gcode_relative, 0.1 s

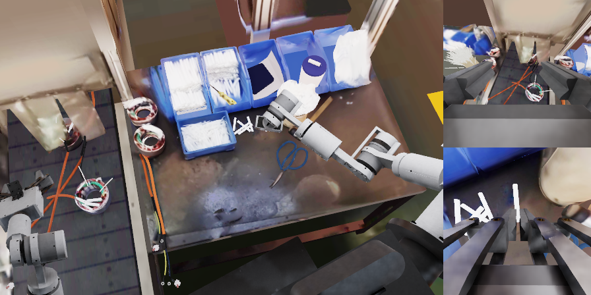R 670 -303 34, 31 -22 -93, -59 -81 0, 5. L 700 478 388, 76 0 -65, -3 -100 -3, 74. Base. Camera 108 181 1506, 35 -18 -92, -46 -89 0

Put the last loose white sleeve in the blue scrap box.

T1 G91 G1 X1.4 Y9.5 Z10.8 A0.8 B0.0 C2.0 S0.7
